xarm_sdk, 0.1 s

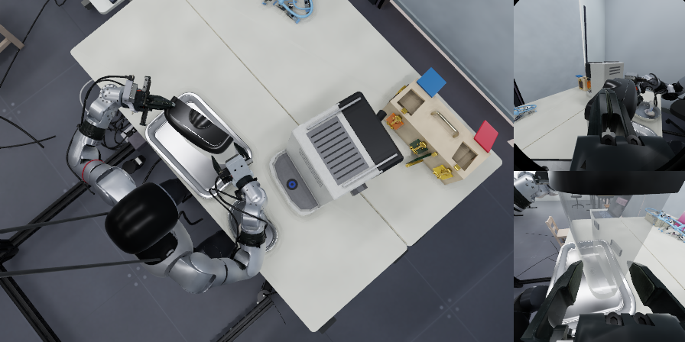R 260 56 136, 15 96 -25, 99 -16 -2, 64. L 232 217 248, 58 -78 22, -80 -60 -2, 0. Camera 163 -183 1356, 10 11 -99, 74 -67 0
right.set_servo_cartesian([260.3, 56.1, 135.9, -176.0, -75.8, 76.8])
right.set_gripper_position(660)
left.set_servo_cartesian([232.1, 216.8, 248.2, -5.4, -77.0, 131.9])
left.set_gripper_position(0)

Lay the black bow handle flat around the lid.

right.set_servo_cartesian([260.1, 56.1, 136.0, -176.2, -75.8, 77.1])
right.set_gripper_position(242)
left.set_servo_cartesian([226.5, 222.7, 256.5, 1.1, -78.2, 125.7])
